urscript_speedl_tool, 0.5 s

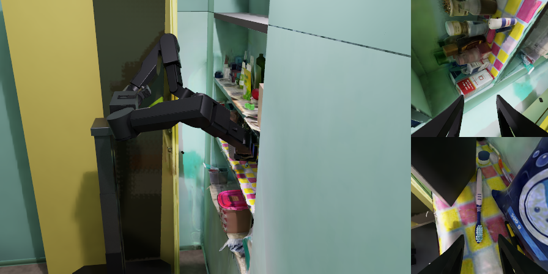R 195 702 1642, 17 61 78, 98 -1 -20, 42. L 1 562 1980, 63 57 53, -53 81 -25, 41. Camera 758, 0 34 94, 100 0 0

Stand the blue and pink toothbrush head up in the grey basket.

speedl(in_tool([0.001, 0.000, 0.000, 0.00, 0.00, 0.00]), a=5) # right
rq_move(145) # right
speedl(in_tool([0.000, 0.000, 0.000, 0.00, 0.00, 0.00]), a=5) # left
rq_move(151) # left
